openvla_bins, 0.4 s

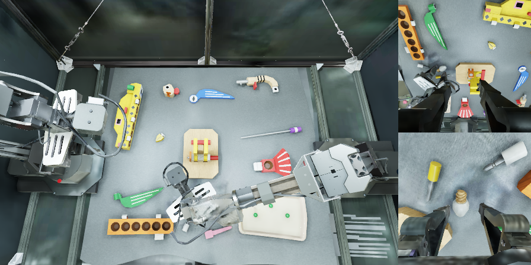R -33 218 771, -14 10 98, -85 50 -18, 43. L -240 21 536, 32 31 90, 0 -94 33, 33. Camera 828, 0 -32 -95

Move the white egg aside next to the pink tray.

128 129 127 128 128 128 183 128 128 128 128 128 128 142
